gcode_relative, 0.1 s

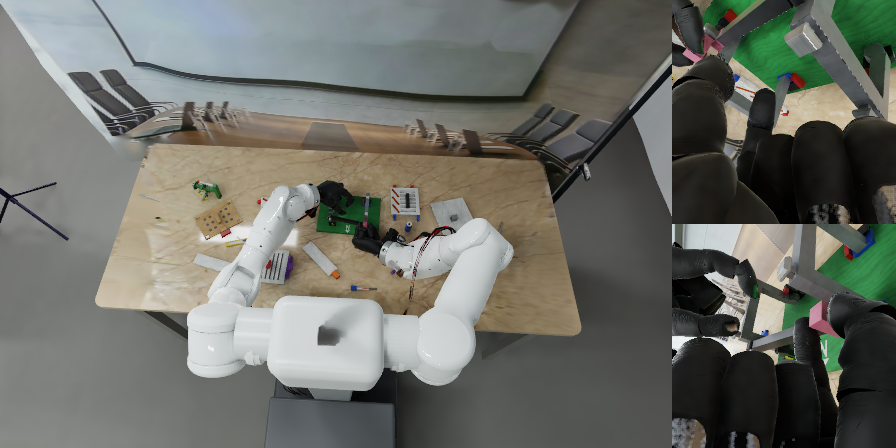R 492 -90 65, 86 -3 -51, -2 -100 2, 19, tips 11 -131 185, 12 -160 186, -3 -130 114, 11 -124 105, 25 -126 96. L 530 -24 106, -36 -59 -72, 92 -36 -17, 25, tips -15 140 200, -14 163 188, -25 138 99, -4 131 97, 12 130 94. Camera -166 -34 1308, 47 3 -88, 5 -100 -1

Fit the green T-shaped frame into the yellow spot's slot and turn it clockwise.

T1 G91 G1 X-15.7 Y0.1 Z1.2 A0.0 B0.0 C0.0 S21.5
T2 G91 G1 X0.0 Y0.0 Z0.0 A0.0 B0.0 C0.0 S27.6
